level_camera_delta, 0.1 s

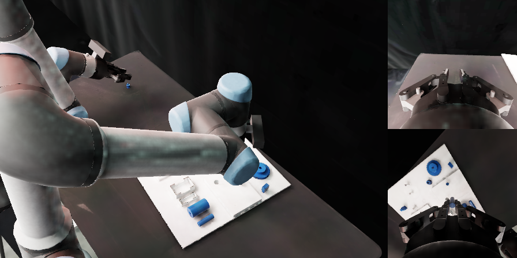R 92 832 626, 0 100 -1, -3 -1 -100, 14. L -252 866 1069, 60 62 51, 65 0 -76, 31. Camera 967, 0 74 68, 100 0 0

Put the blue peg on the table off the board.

R532509474500500500486 L500500500500500500501
